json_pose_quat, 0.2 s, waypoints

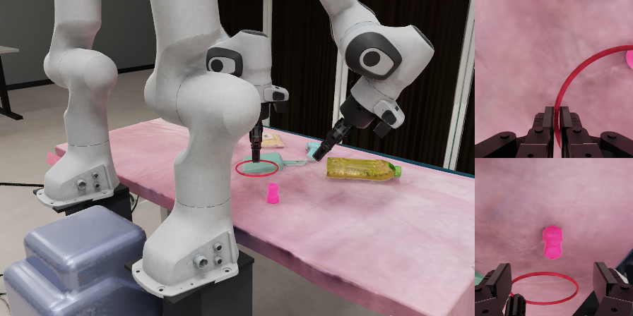R 335 -294 164, -19 54 -82, -94 -33 0, 60. L 328 -76 98, 1 -1 -100, -68 -73 0, 5. Camera -496 -880 517, 64 68 -35, 73 -69 -1
{"right": {"position": [0.335, -0.294, 0.164], "rotation": [0.174, -0.777, 0.553, 0.247], "gripper": 0.060}, "left": {"position": [0.328, -0.076, 0.098], "rotation": [0.004, 0.931, -0.365, 0.009], "gripper": 0.005}}

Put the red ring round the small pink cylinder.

{"left": {"position": [0.334, -0.098, 0.097], "rotation": [0.004, 0.940, -0.341, -0.001], "gripper": 0.000}}
